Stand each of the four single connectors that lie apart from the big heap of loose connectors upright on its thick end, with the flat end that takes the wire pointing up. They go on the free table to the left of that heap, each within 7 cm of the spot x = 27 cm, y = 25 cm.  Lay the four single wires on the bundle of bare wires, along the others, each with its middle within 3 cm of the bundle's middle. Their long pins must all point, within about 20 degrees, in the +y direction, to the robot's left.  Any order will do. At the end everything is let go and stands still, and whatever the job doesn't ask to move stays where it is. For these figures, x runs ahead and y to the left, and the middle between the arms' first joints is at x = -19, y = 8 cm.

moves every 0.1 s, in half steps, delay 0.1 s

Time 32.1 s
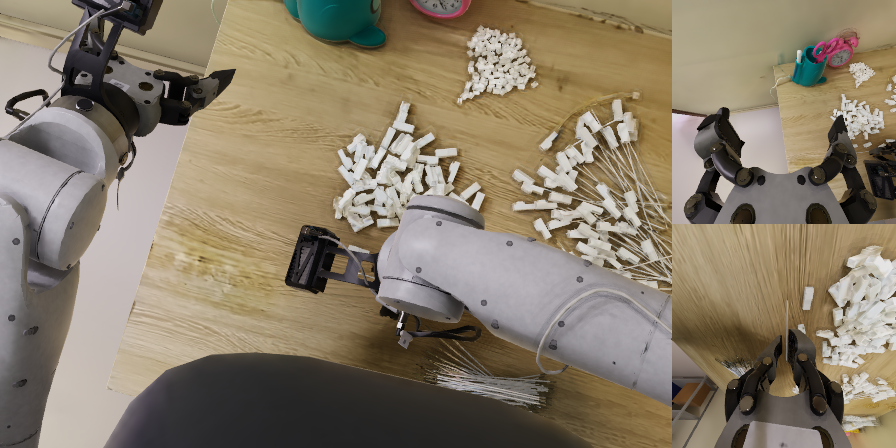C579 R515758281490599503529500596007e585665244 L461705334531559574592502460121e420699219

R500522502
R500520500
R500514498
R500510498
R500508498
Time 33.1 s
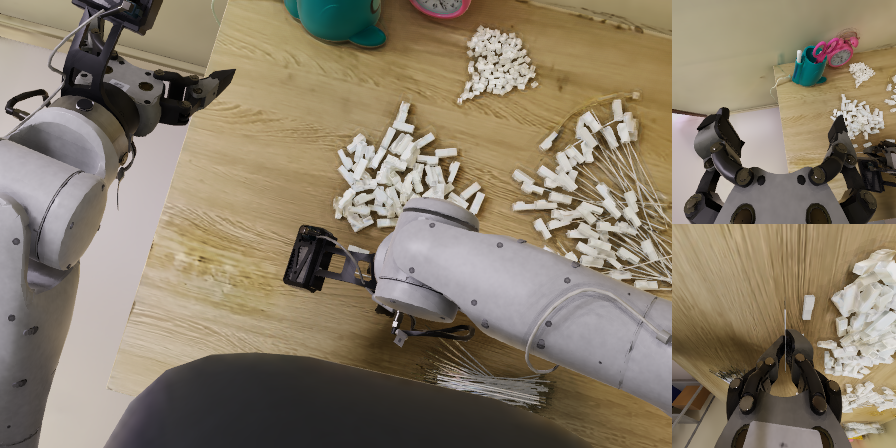C579 R515762282490599503530500595000e583667244 L461705334531559574592502460121e420699219

R502504496
R502504496
R502490496
R502478496
R502464502
R501456508
R501470508
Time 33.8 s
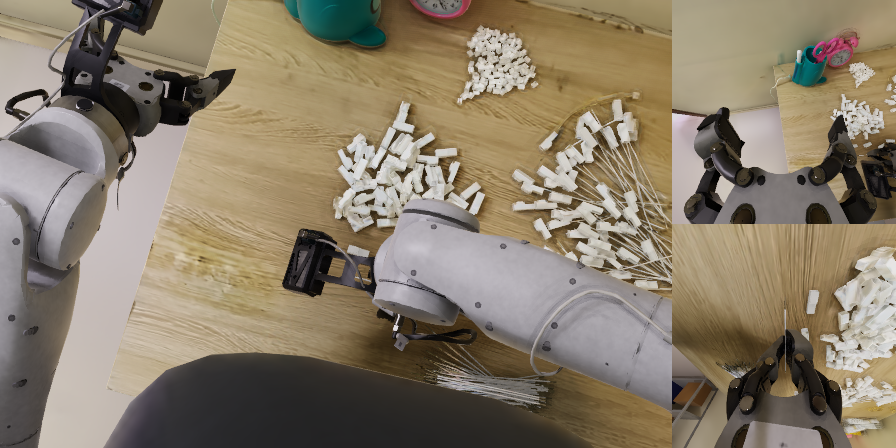C579 R515758280491600502529501596000e584665244 L461705334531559574592502460121e420699219

R501486508
R502494504
R502494504
R501494506
R501496506
R502496504
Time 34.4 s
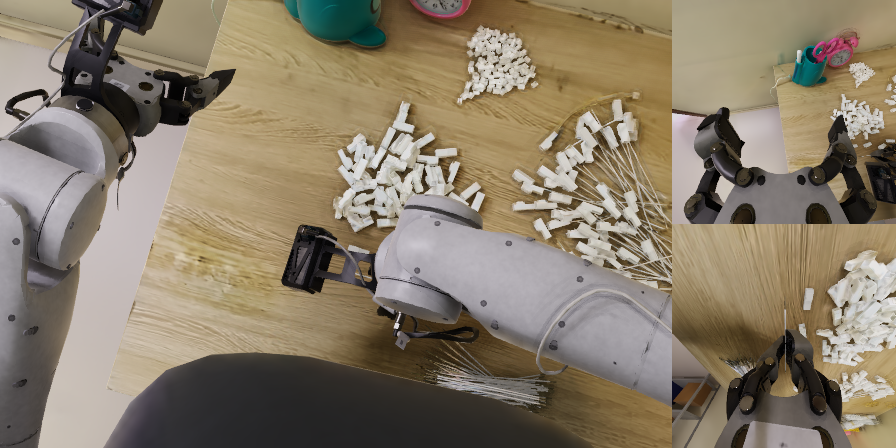C579 R515756281491600503529500596000e585664244 L461705334531559574592502460121e420699219

hold
hold
hold
hold
R510494483500498502500
R522488468
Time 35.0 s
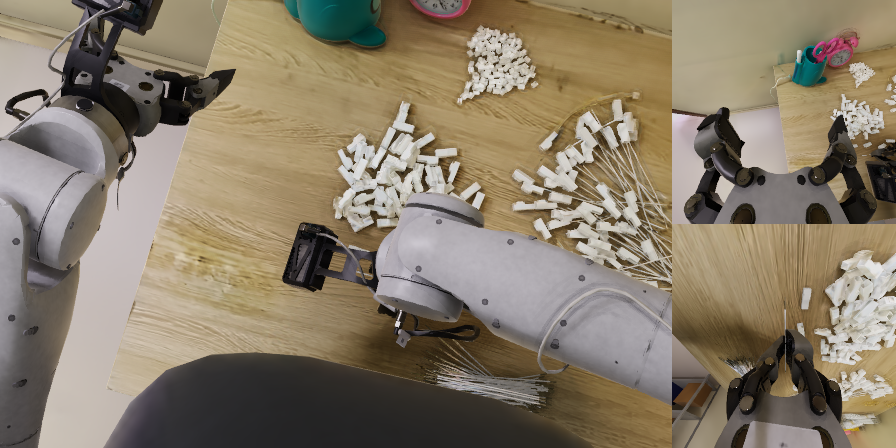C579 R515755281490599503530500596000e586663243 L461705334531559574592502460121e420699219

R536490452500496500500
R543494443
R543496443500496498500
R543498443
R544500439498496500500
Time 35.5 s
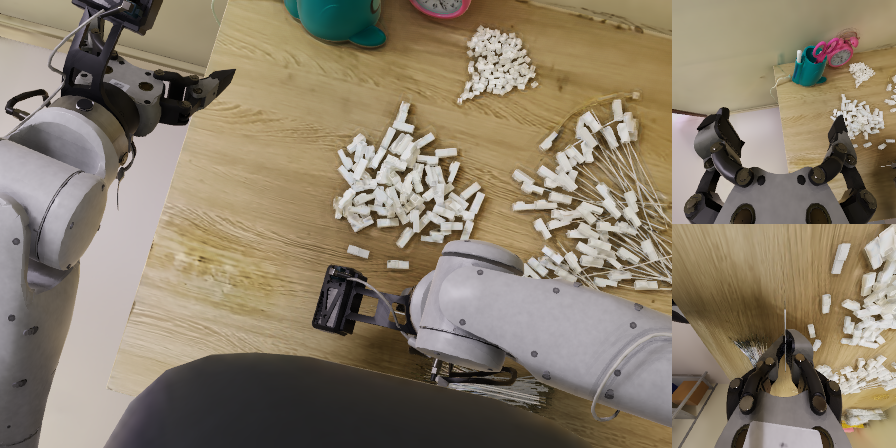C579 R524753269490599503527499596000e596661236 L461705334531559574592502460121e420699219

R543502441
R541506447500496500500e537500448
R534510452e530504451
R526512455
R523510462498498500500
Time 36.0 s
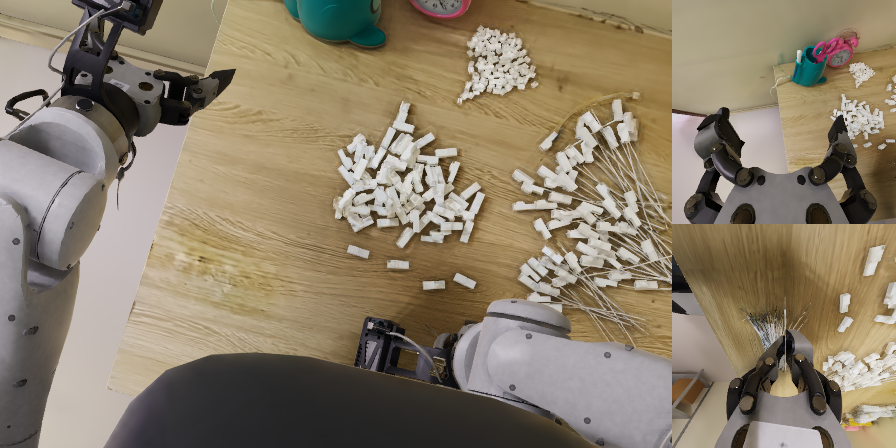C579 R534754256490599504524499597000e605660225 L461705334531559574592502460121e420699219

R518508468
R511506479
R506510485
R506514487498498500500
R506516485
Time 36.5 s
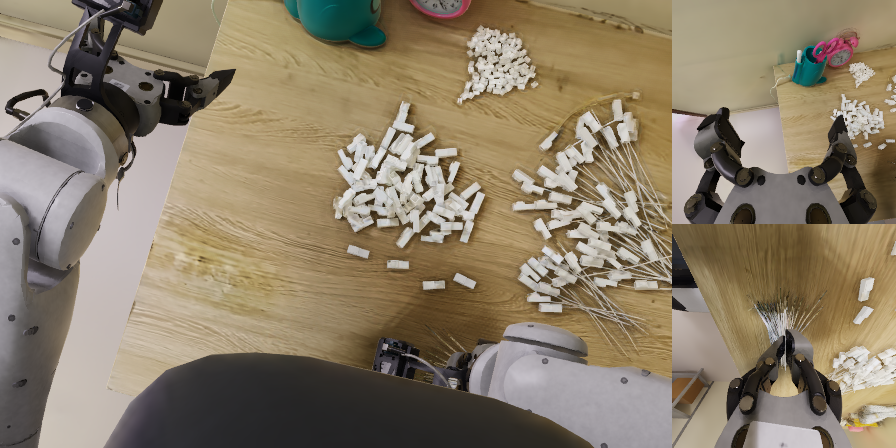C579 R536755252490599503523499597000e608659221 L461705334531559574592502460121e420699219

R508514487
R508514487498498500500
R508514485
R505512489
R503508492
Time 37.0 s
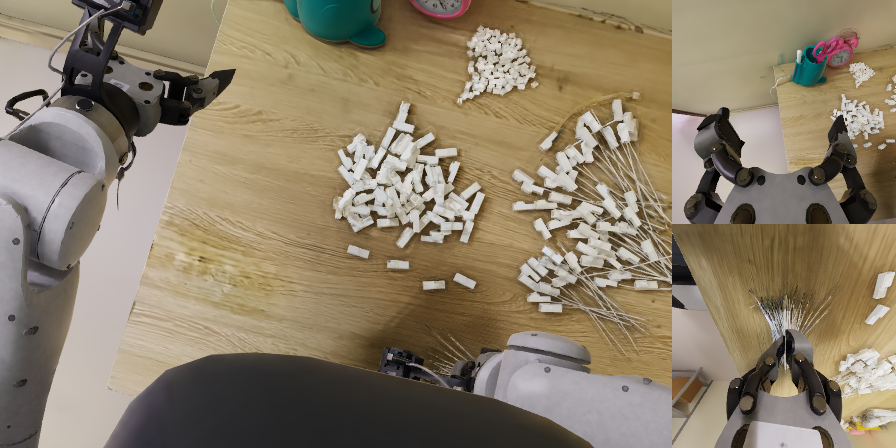C579 R538758250490599503522500597000e608660220 L461705334531559574592502460121e420699219

R500504496
R500504496
R501504494
R500502496
hold
hold
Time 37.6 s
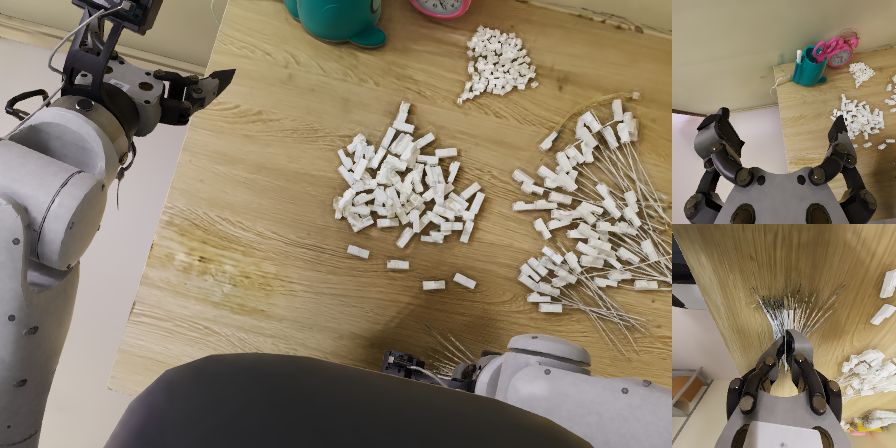C579 R538758250490600502522500598000e608660220 L461705334531559574592502460121e420699219

hold
R500500500500498500514
R500500500500498500508
R500494500500500500506
R500488500
R500488502
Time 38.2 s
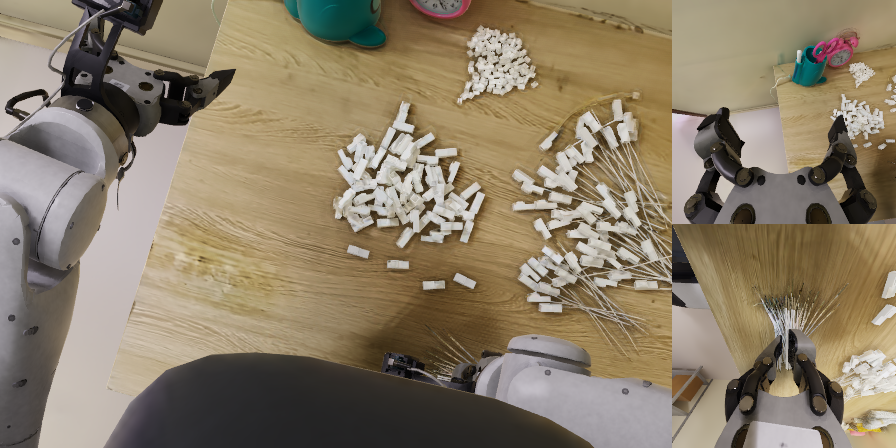C579 R538758249490600501521501598007e608660220 L461705334531559574592502460121e420699219

R499488506499506494508
R502488504494514485508
R495492505497508490506
R493496509
R497498506
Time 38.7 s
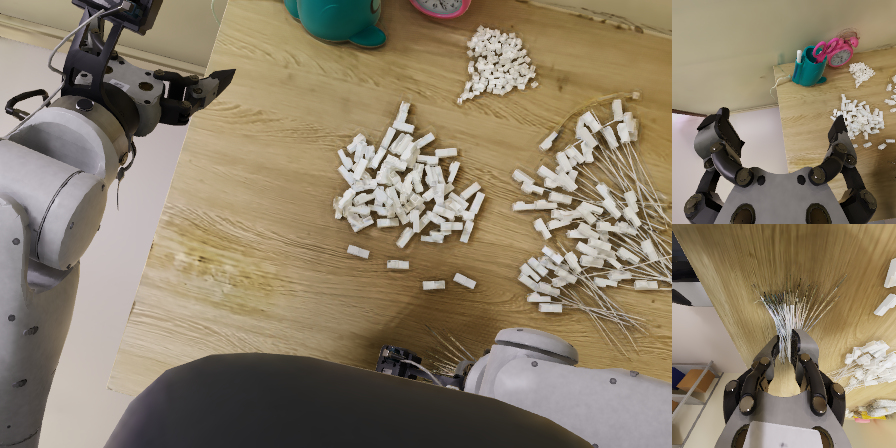C579 R538756249497600499527502596015e607660223 L461705334531559574592502460121e420699219

R498498504
R498498504
R498498504
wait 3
R502494502495510489500 L488496501
R504488502489520476500 L478492501
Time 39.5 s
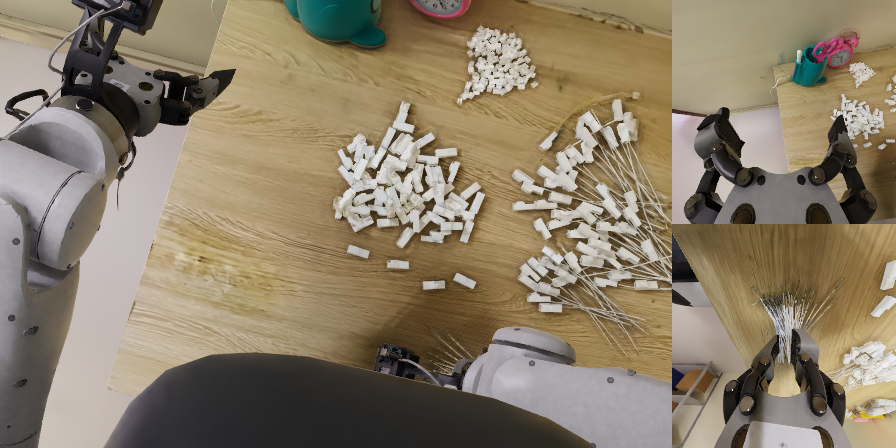C579 R538756249499600499529502596015e605660224 L461704334531559574592502460121e419699219

R495484507487522474500 L457488503
R493484511487522474500 L447484502
R494484513489526476500e452486567 L439482503
R494486515491530479500e454476561 L439480503
R502488520492530481500 L437482502
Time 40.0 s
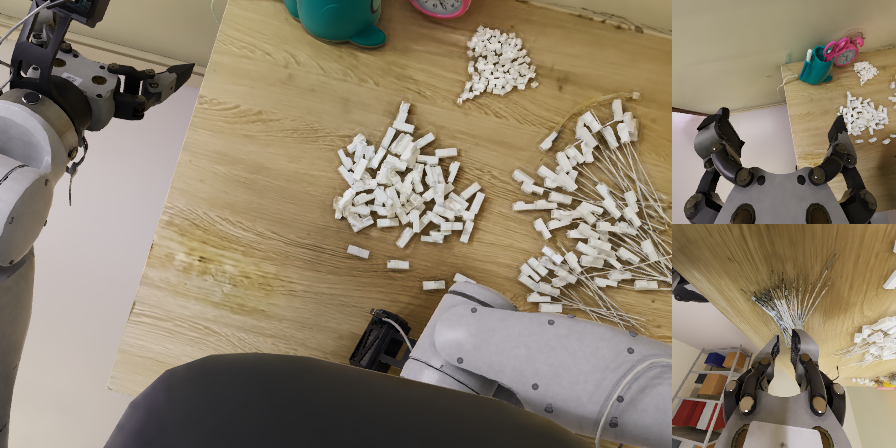C579 R539752250519597484552504585015e596662236 L450701335531559574592502460121e415699219

R500490516492532485500 L439482503
R498490516493536489500 L449486504
R498492514493538491500e483480524 L461488503e469490502
R502492516495538493500e489476521 L480494502e474492501
R506492521497536492500 L490500501
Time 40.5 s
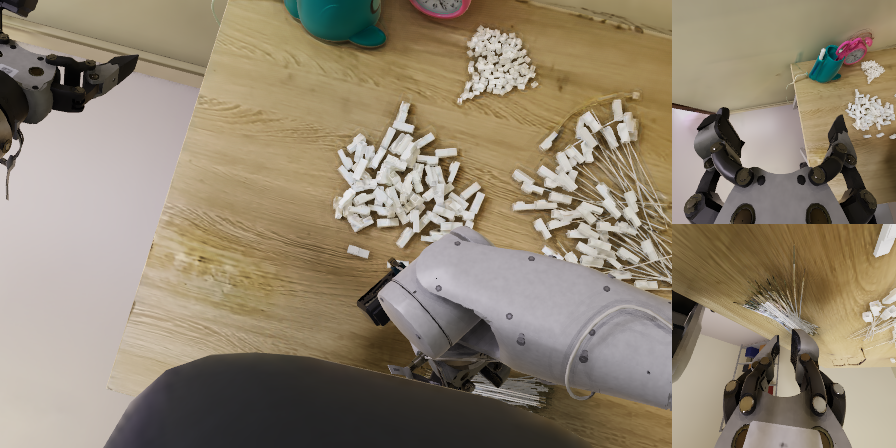C579 R539749253522593469577503564015e590659243 L439697335531559574592502460121e409697220

R504494517497538494500 L498502500
R500494516496540498500
R500498514496540498500e503484504
R502498514498540498500e505480505 Le484494498
R508496521500538496500 Le482494500
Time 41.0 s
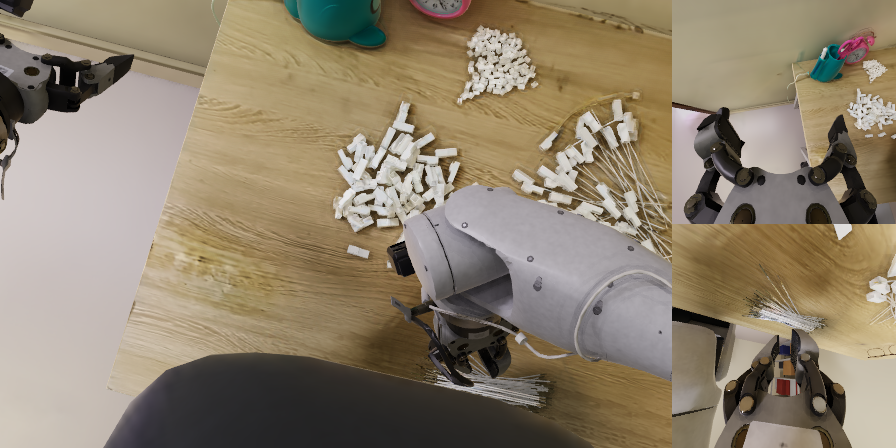C579 R538747258512591460595501530015e590657244 L438697335531559575592502461121e408696220

R506498519500540498500
R504500517500540500500
R503500512498540502500e515492492
R502502514498542500500e515488494
R512500520500540496500
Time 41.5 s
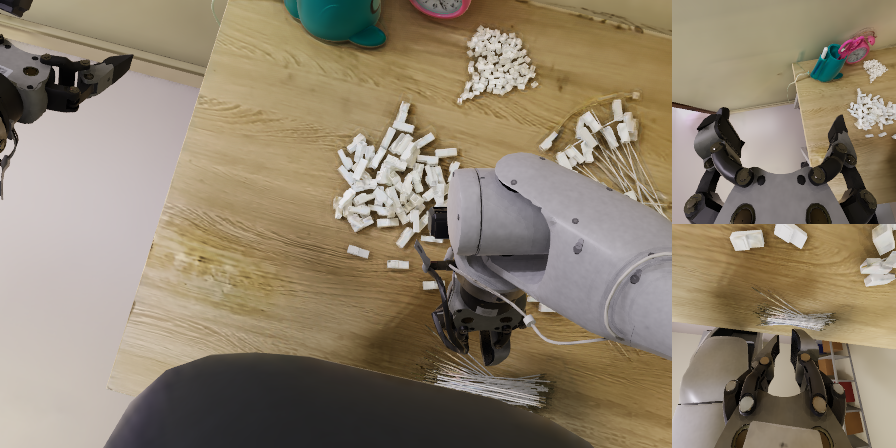C579 R538747262497590457600500494015e593656242 L438697335531559574592502460121e406696219

R508500517500540498500 Le484494500
R502502514500540500500 Le482492500
R502504514500540500500
R502504514500540502500e510442515
R516504520500540496500
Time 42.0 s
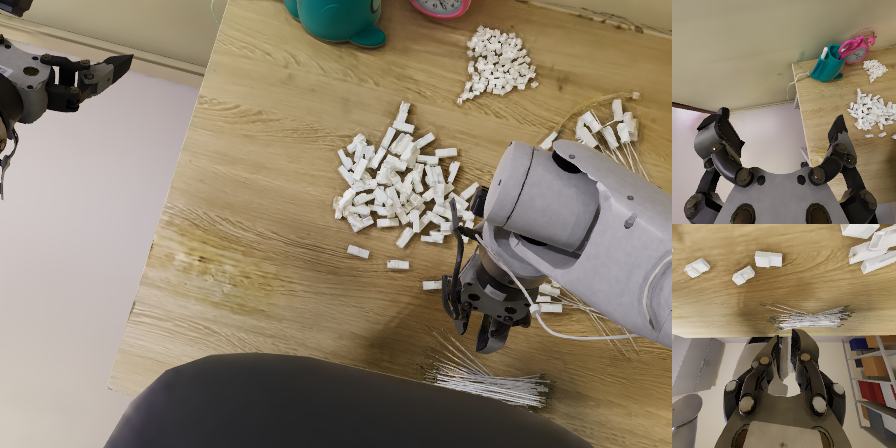C579 R537747266481590461591501459015e596654240 L438697335531559574592502460121e404695219

R517502522501540494500
R512504518500540496500e508466501
R512506518500538496500
R510506515500538496500
R506506513500540498500 Le486494500
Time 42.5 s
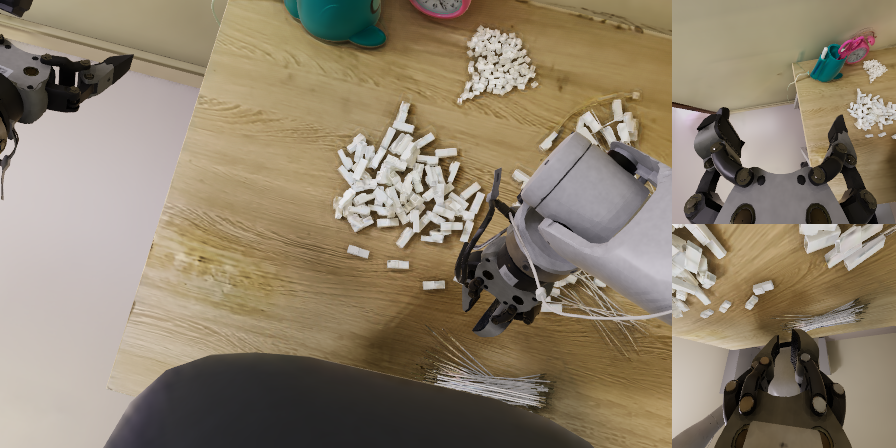C579 R539747271472591469573500432015e598646240 L438697335531559574592502460121e404695219

R505506511500540498500 Le486494500
R503508510500540498500e516500482
R501508510500538498500e512494487
R507510511500538498500
R507510511500540498500
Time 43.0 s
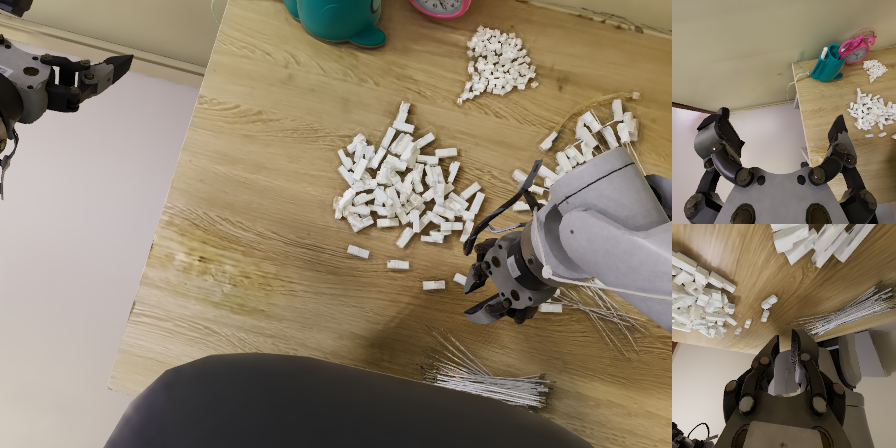C579 R539748275464592482544499410015e602646236 L438697335531559574592502460121e402694219

R505512509498540498500
R501512508498538498500e507490495
R503512508500538498500e504490497
R507514507501538494500
R503516506498540496500
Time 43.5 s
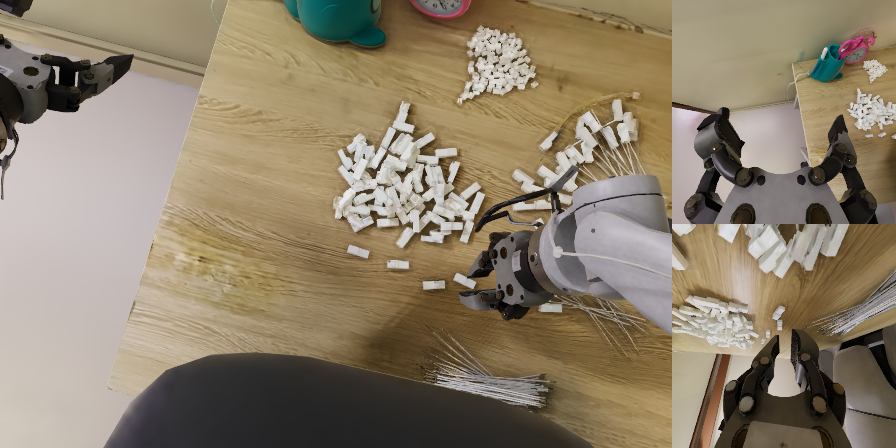C579 R539751279462592496509499400015e604646234 L438697335531559574592502460121e402694219

R502518500498538498500
R502518500500536498500 Le488494501
R500512496498524498500 Le488494501
R500510496498522498500
R500512500500530498500
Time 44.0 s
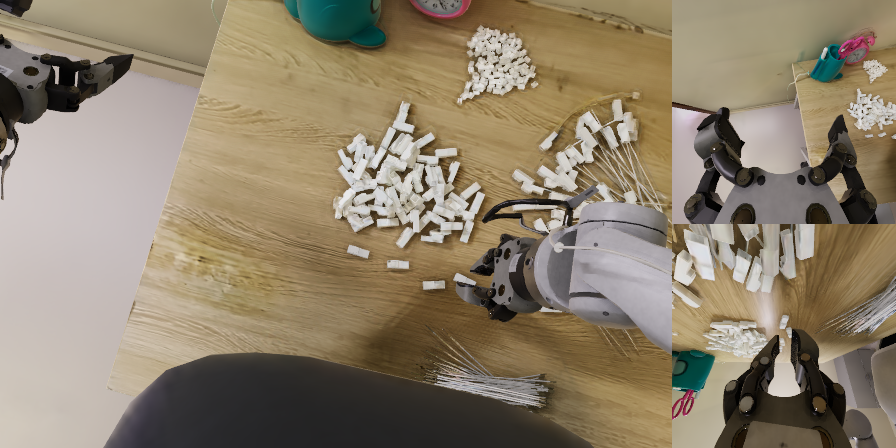C579 R540754281465593507479499402015e606648231 L438697335531559574592502460121e401694219

R498512496500524500500e506520483
R499512492498520500500e506520483
R500512496498524498500
R501508494498516500500
R499504494
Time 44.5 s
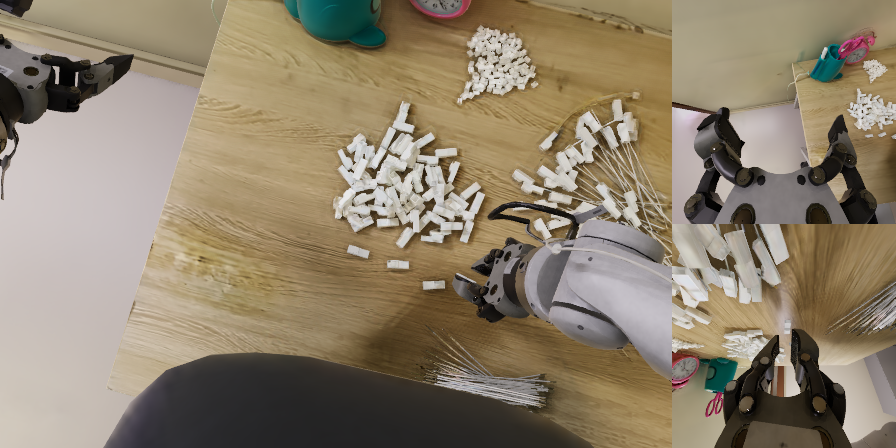C579 R540756281469594514459500409015e606651228 L438697335531559574592502460121e401694219

hold
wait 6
R500510498
R502522498
R502526498
R502524496
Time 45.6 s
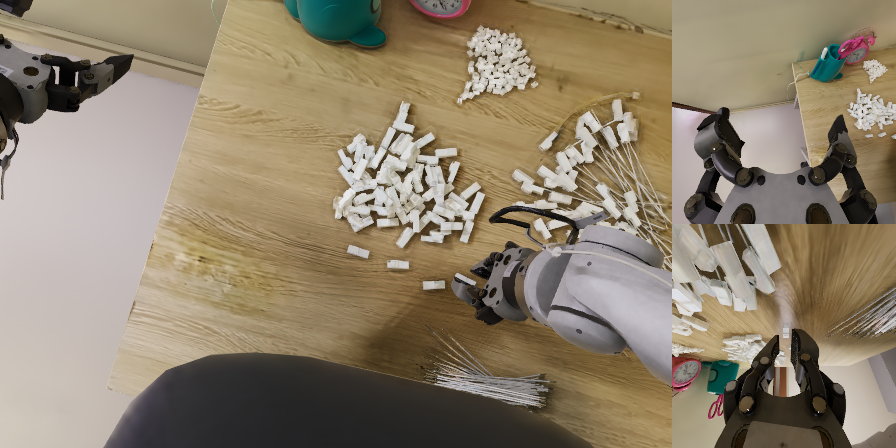C579 R540760281468594515457500410015e606653228 L438697335531559574592502460121e400694219

R500518498
R500514498
R500508498500500498484
R500504498500500498484
R500502498500498500493
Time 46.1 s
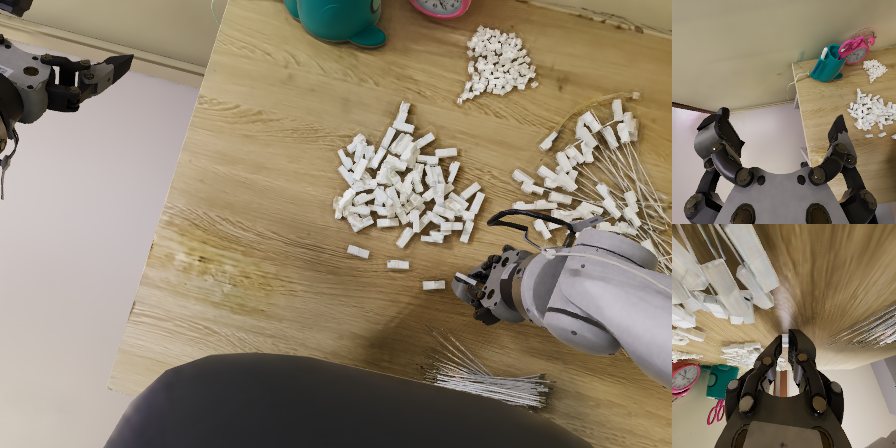C579 R540762281469594515457500410007e605654229 L438697335531559574592502460121e400694219

R500502498500498500493
R500502496500500500493
R500494498
R500486498
R502474502
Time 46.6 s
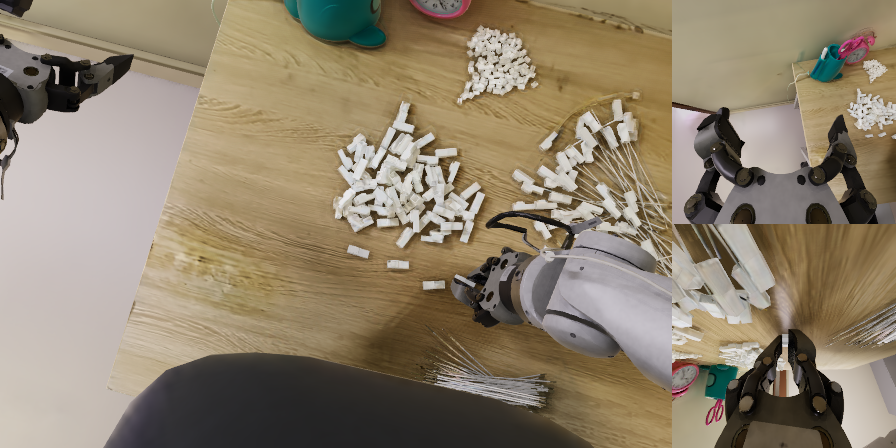C579 R540761280468594514457500410007e606654228 L438697335531559574592502460121e400694219

R502464504
R501474506
R501488506
R502496504
R500496504
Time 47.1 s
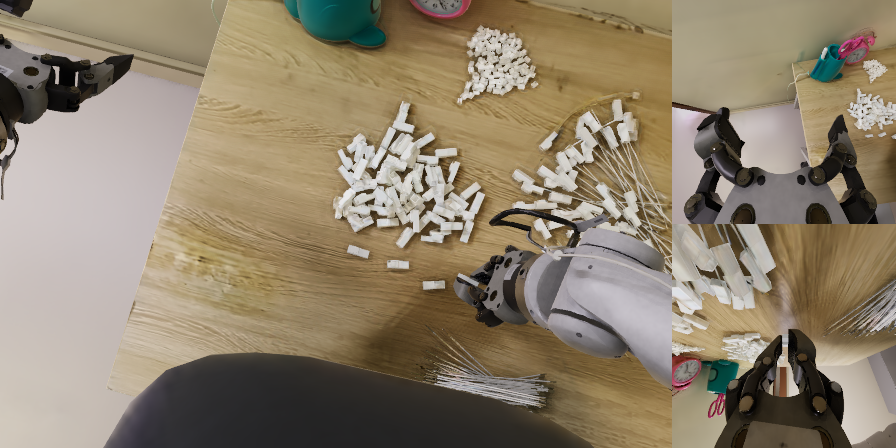C579 R540757280469594515457500410007e607652227 L438697335531559574592502460121e400694219

R500496504
R500496502
hold
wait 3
R490500499505492493493
R478498499510484487493
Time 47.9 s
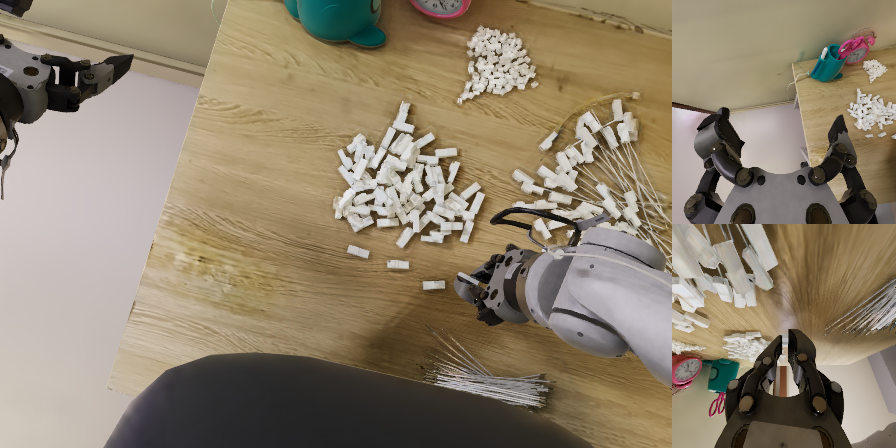C579 R540757281469594515458501409007e606652228 L438697335531559574592502460121e400694219

R456498497512476483493
R444498495515474480493
R436496494517472478493
R434494496517470478493
R436496500517470478493
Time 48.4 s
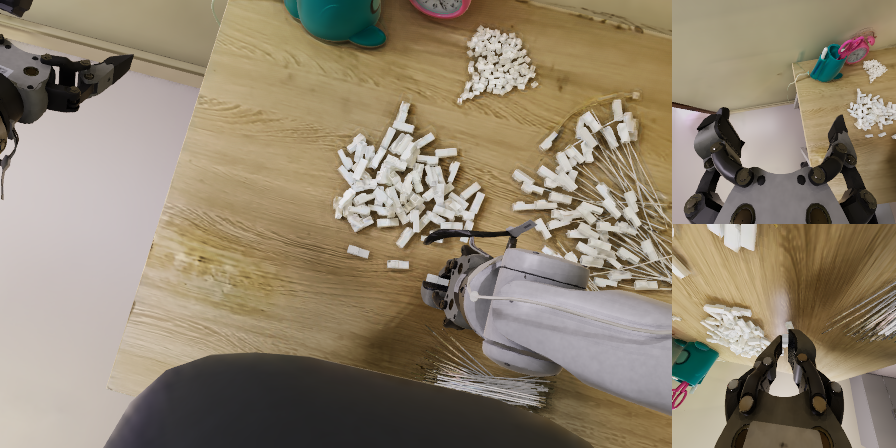C579 R530756281483596523478519404007e600652236 L438697335531559574592502460121e400694219

R437496502517470480493e446518544
R437496504515470478493e443520539
R435498504515472480493
R432496510517472480493
R438498511517472478493
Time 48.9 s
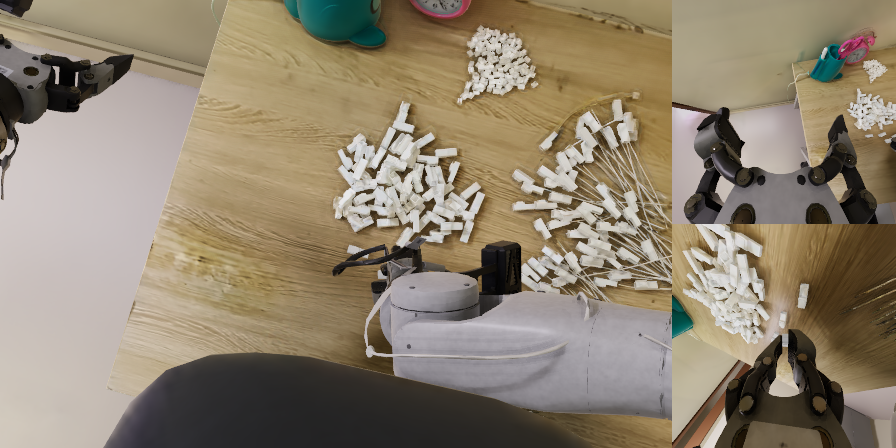C579 R516754283495594535508535407007e586655247 L438697335531559574592502460121e400694219

R440498515517470478493
R442498517517470478493
R443498519517472478493
R443498521517472478493e427512517
R445498525517472478493e430512514
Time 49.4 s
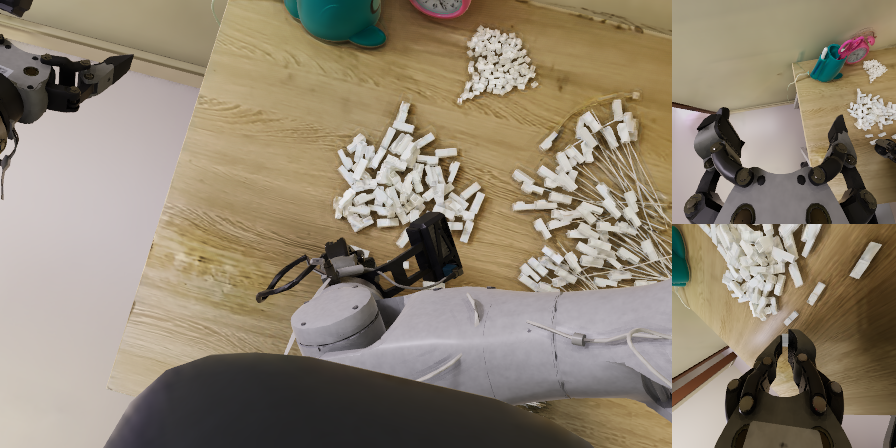C579 R503753289503587549538544418007e568656255 L438697335531559574592502460121e400694219

R446500526517472478493
R448500530517472478493
R450500532517472478493
R453500537517472478493
R455500537517472476493
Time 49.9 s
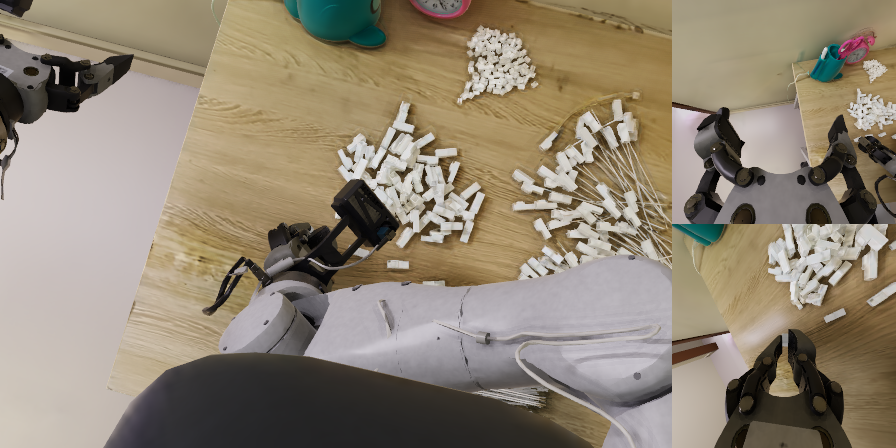C579 R490752298506577563567544440007e550658258 L438697335531559574592502460121e400694219

R457500539519472476493e453520492
R459502541519472478493e461526487
R465508540515476480493
R468504545517474478493
R470502549519472478493e471522486
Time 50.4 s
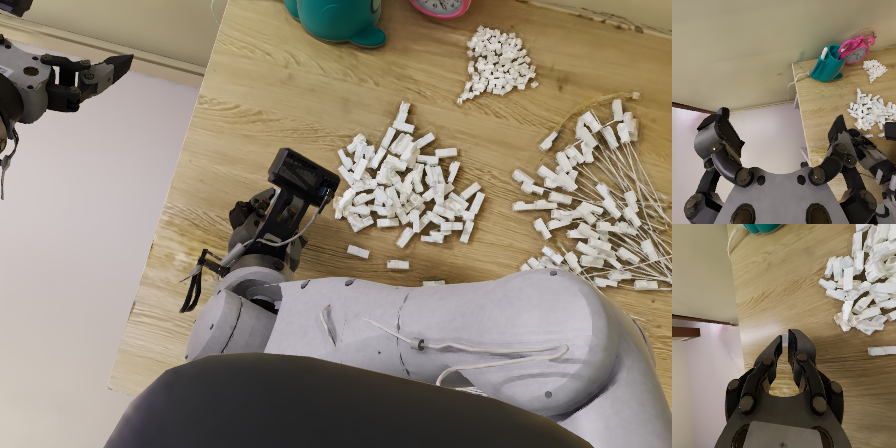C579 R481752310504565576587536465007e539660256 L438697335531559574592502460121e400694219

R474504549517472478493e480530483
R482512546515476480493
R486510551517476478493
R488508551519474476493
R490508551519474476493e486528482
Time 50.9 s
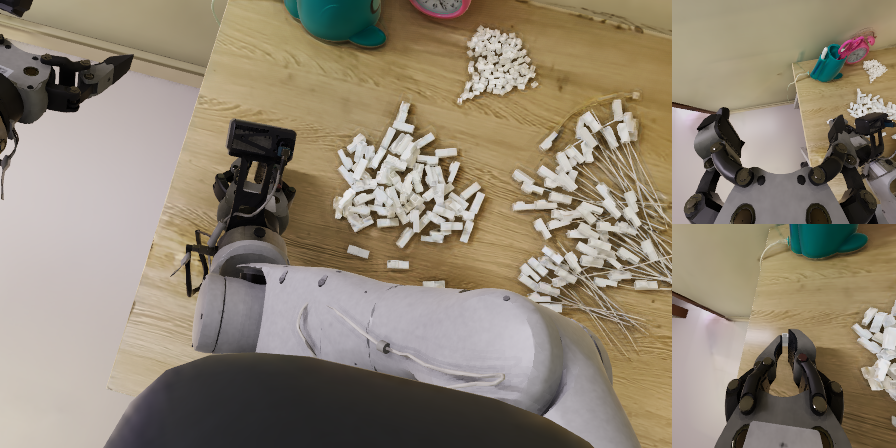C579 R476753324496552585598520492007e533664253 L438697335531559574592502460121e400694219

R492506529510484487493e504530484
R505512523505490491493
R505510529507486489493
R502508531512486487493
R496504518507488491493e500522486
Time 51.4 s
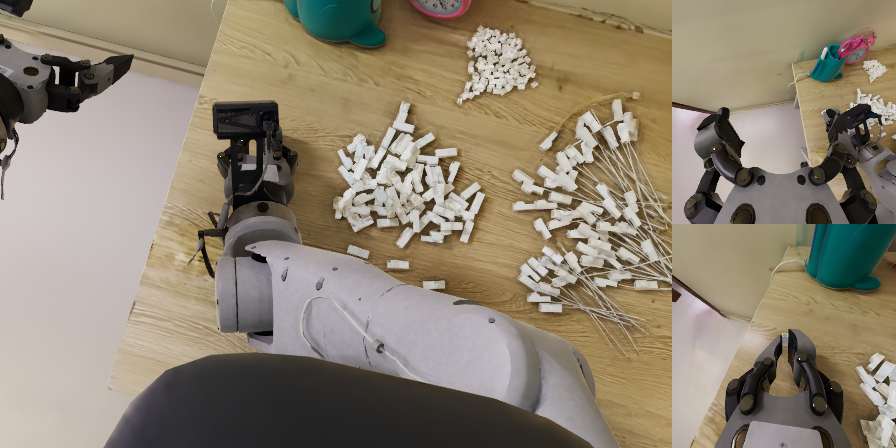C579 R476754332490546588599509507007e531668251 L438697335531559574592502460121e400694219

R496506514505488491493e505522489
R506510513505494493493
R506508513507492493493
R499506508505492495493
R498508504
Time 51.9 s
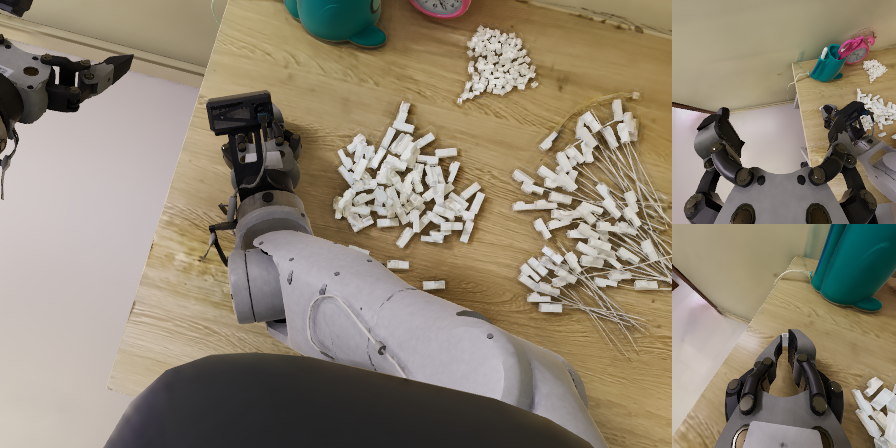C579 R477755336485541590599500516007e530672248 L438697335531559574592502460121e400694219

R494512499
R493512495e504522486
R495508495e507518489
R506510497498502502514
R504504498500500500510
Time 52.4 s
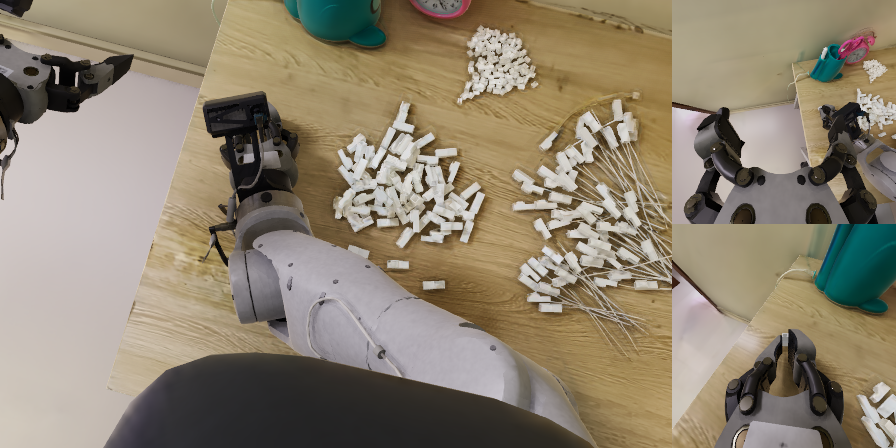C579 R476757336484541590599500517008e530675246 L438697335531559574592502460121e400694219

R500502498500500500507
R498500498
hold
Re506506497
Re506506497
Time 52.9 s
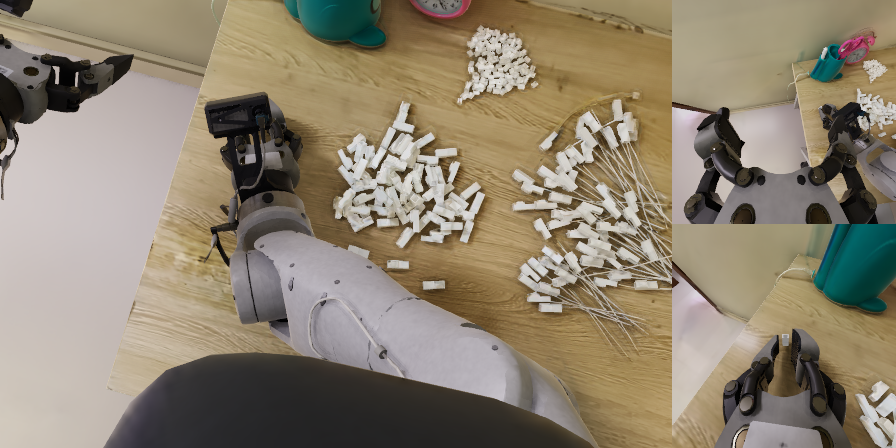C579 R476756336484540590598499518016e530675246 L438697335531559574592502460121e400694219

R502506496
hold
hold
hold
hold
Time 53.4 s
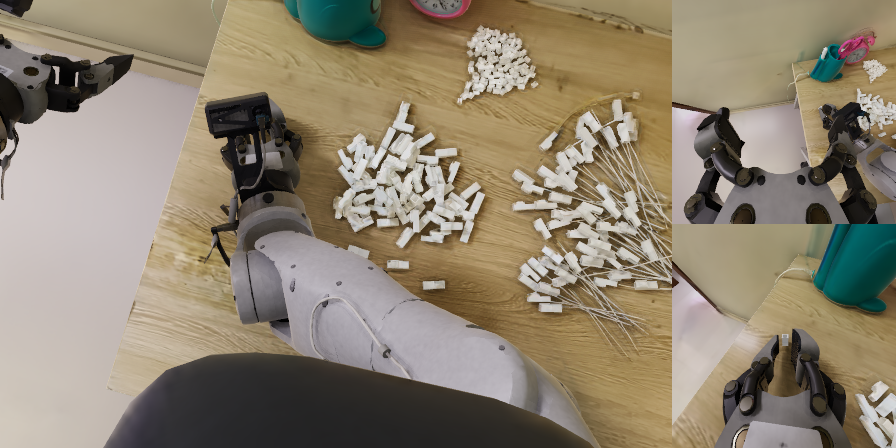C579 R476757336484541590599500517016e531676246 L438697335531559574592502460121e400694219

hold
hold
hold
R502484496
R503468490
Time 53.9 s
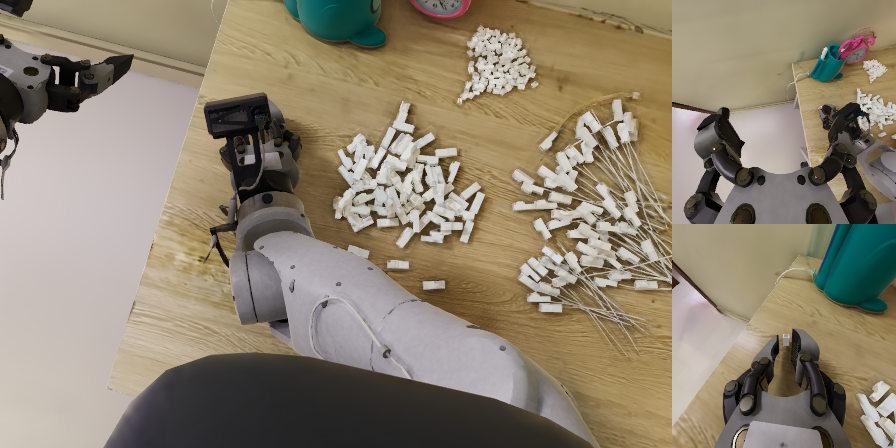C579 R476757335485541590599500517016e532675246 L438697335531559574592502460121e400694219

R505460495493506507500
R508466497486514512500
R522466489482520516500e554486517
R531466478479524520500e569492512
R542472471477526523500
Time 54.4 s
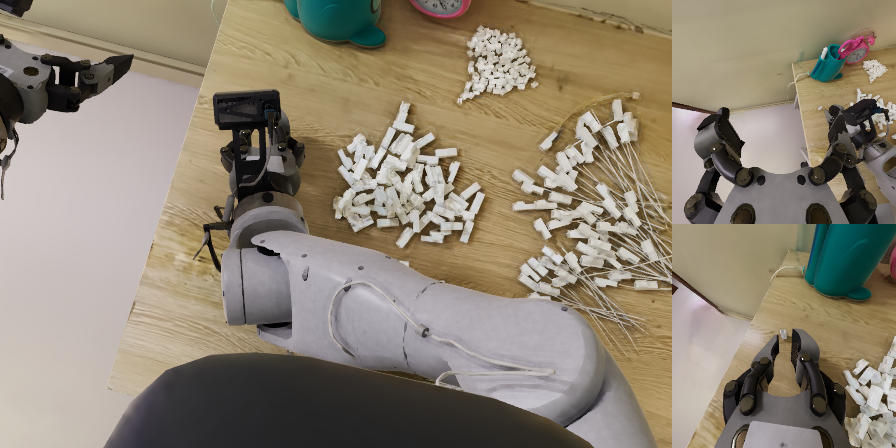C579 R480750330492552585599511503016e543671251 L438697335531559574592502460121e400694219

R542476469477526521500
R544482467476526519500
R542484467477526521500
R543488465477526521500
R543492461475526521500e553494494
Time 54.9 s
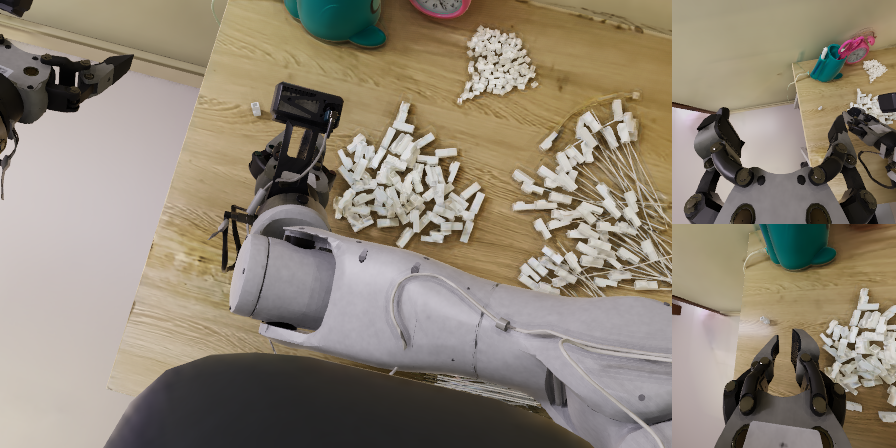C579 R489746322499567574594525478016e557671251 L438697335531559574592502460121e400694219

R543494463475526521500e549488496
R544488469479524520500
R544490467479524520500
R545496463477526519500
R545498463476526519500e546488487
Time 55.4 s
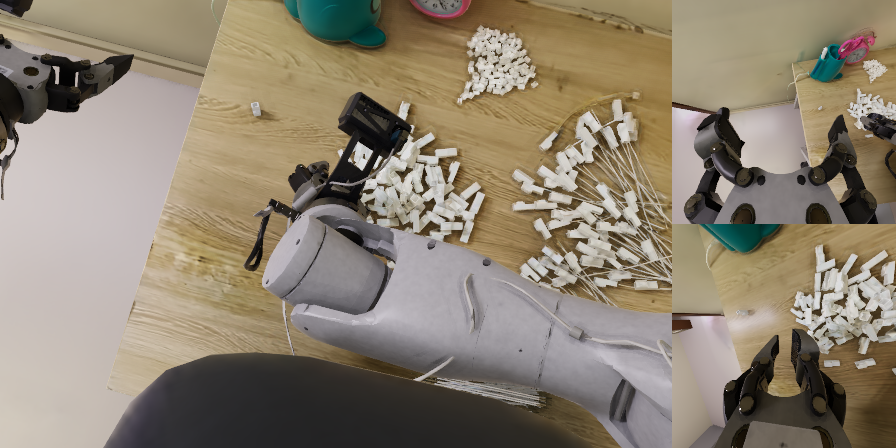C579 R500746311500582557581533451016e570672247 L438697335531559574592502460121e400694219

R545500463476526519500e547478494
R548494470480526518500
R546498467478526517500
R547502465477526519500e548480484
R547504465477526519500e550472486
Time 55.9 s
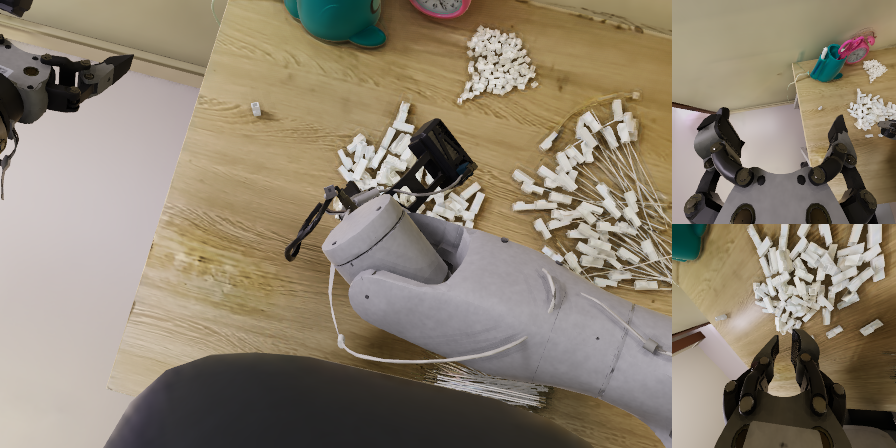C579 R510747299494594534558531425016e582670242 L438697335531559574592502460121e400694219

R552502468478526515500
R548504468478526517500
R544506467477526519500
R547510465476526519500e543478475
R545514465476528517500e541476477
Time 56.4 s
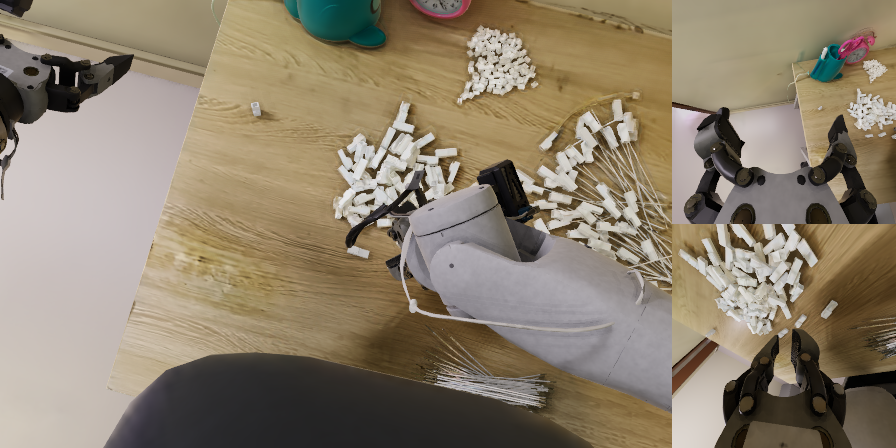C579 R520749288482597515534520408016e593666235 L438697335531559574592502460121e400694219

R548514474480524514500
R532510484489516509500
R526512487489514507500
R518514486489512509500
R522516487489512509500e513488494
